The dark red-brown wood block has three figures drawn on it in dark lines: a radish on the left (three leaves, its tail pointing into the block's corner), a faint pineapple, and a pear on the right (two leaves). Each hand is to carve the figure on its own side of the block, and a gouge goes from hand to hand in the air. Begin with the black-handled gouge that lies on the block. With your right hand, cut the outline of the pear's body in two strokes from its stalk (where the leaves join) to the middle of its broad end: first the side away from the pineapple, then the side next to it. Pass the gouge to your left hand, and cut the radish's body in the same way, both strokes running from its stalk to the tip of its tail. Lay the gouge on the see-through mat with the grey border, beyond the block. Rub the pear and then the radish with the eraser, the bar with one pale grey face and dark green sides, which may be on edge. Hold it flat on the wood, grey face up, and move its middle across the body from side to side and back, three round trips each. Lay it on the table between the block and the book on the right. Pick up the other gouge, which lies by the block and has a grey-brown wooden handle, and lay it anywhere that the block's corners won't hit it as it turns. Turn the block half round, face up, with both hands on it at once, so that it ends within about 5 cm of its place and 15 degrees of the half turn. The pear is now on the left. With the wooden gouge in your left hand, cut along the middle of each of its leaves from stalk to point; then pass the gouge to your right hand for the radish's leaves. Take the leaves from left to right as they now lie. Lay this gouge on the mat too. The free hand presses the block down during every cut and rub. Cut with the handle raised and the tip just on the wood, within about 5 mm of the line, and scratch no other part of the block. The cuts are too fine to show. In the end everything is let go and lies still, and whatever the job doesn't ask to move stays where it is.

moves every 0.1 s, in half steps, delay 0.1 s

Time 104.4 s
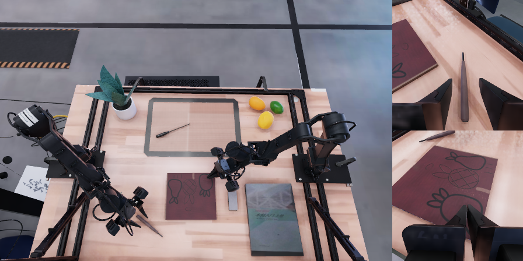C564 R511741314425560472464499593000 L454739271561565455442499419035

R498524499 L510540492
R499516502 L506530494500500500495
R499510502 L505520496500500500495
R500506500 L505516496
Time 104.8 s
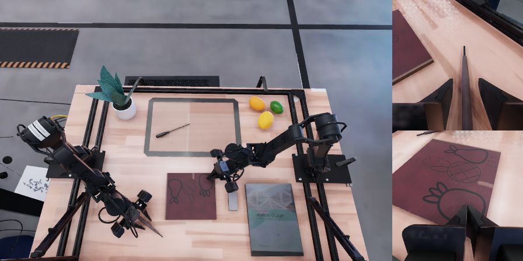C564 R511745314425560472464500593000 L456746270562565455442499419032

R502508501 L505514496
R502506501 L504506498499500497470
R502506501 L501502498498502499470
R502508501 L500502500500500500482
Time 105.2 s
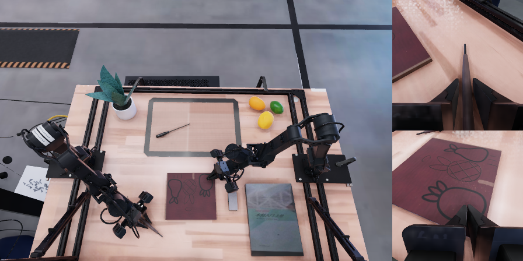C564 R511746314425559472464499593000 L456748270562564455442499419015

R503510499 L500502500502500501490
R502508501 L500500500500500500490
R502508501 L500502500500500500490
R503506502
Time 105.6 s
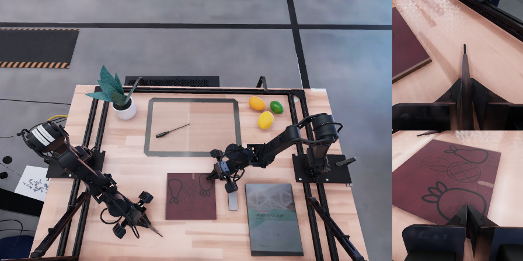C564 R511746314424558471464499593000 L456748269562564454441499419012

R503506502
R503506502
R503506499
R504508500
R503506499
R503506499 L501478503
R504508500 L498456503
R502506501 L511442535512500515490
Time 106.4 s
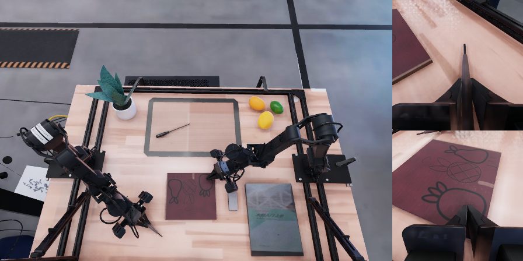C564 R511746314424558471464499593000 L456746270562564455441499419012

R503506502 L520440570521500530490
R503506502 L529446607532498547490
R504508500 L535450623538498553490
R504508500 L540456616537498550490
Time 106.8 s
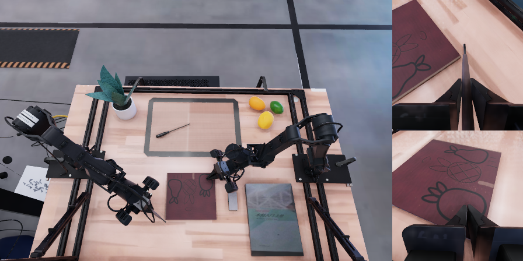C564 R511746314424558471464499593000 L461736285544584467443498418012

R504508500 L534464603534500548490
R504508500 L526482567521500530490
R503506502 L516498541513500518490
R504506500 L509518515506498506490
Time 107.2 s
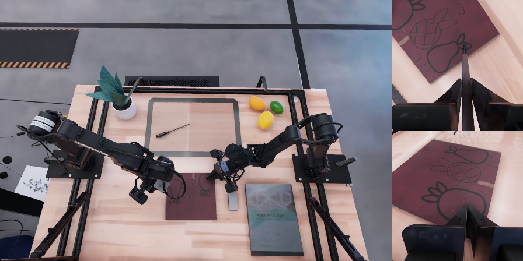C564 R511746314424558471464499593000 L467731302518597485443498418012

R503506502 L505524503
R503506499 L502518501
R504508500 L502506501
R503506502
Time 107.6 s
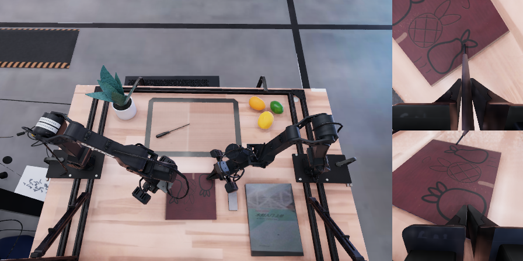C564 R511746314424558471464499593000 L467734303517598487443498418012

R504508500
R503506499
R504508500
R503508502
R504508500
R503506502
R503506499
R503506499
R504508500 L502508501499500497490
R504508500 L502516504497500493490
R503506502 L501516503
